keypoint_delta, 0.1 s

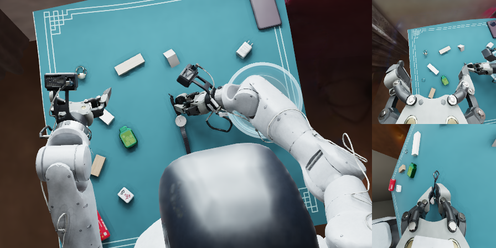R -25 1345 284, -83 56 -1, 39 59 71, 6. L -253 1111 276, -1 61 79, 100 -3 4, 121. Camera 1380, 0 99 17, 100 0 0

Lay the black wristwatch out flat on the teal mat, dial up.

R498503507502504504498497496
